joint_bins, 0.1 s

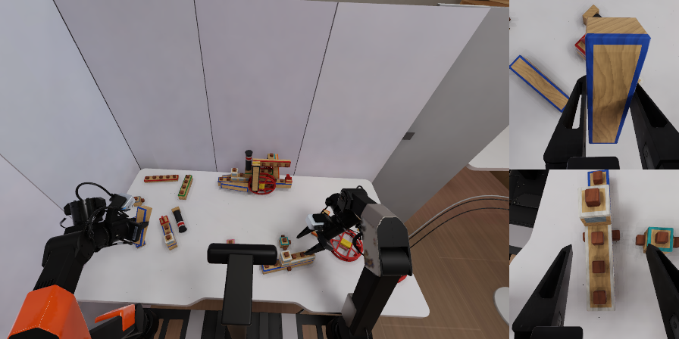R joints 3 105 -78 76 47 -103, 220 -194 120, -24 71 -66, 97 21 -12, 59. L joints 19 67 -59 39 -25 26, 242 338 189, 68 -19 -71, -27 -96 0, 31. Camera -100 -13 808, 70 -1 -72, 3 -100 4

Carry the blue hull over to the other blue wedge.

118 132 137 127 131 110 157 128 128 128 128 128 128 0
